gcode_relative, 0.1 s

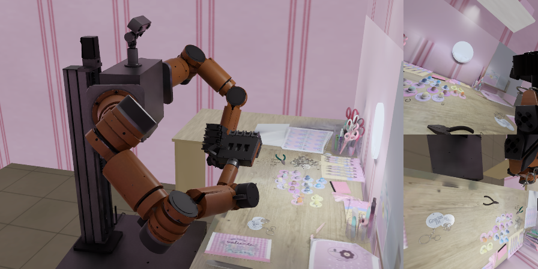R 468 -113 199, -5 54 -84, -73 -59 -34, 51, tips -97 -73 149, -104 -125 153, -80 -143 151, -37 -90 43, -19 -109 34. L 447 -33 189, 85 -51 -9, -13 -37 92, 0, tips -100 87 135, -84 95 132, -44 81 109, -37 91 42, -18 109 34. Base. Camera 581 -1640 856, -15 93 -34, 99 16 0

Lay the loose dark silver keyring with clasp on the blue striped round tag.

T1 G91 G1 X0.1 Y0.6 Z-0.1 A0.2 B0.0 C0.0 S49.6
T2 G91 G1 X0.5 Y-1.7 Z1.1
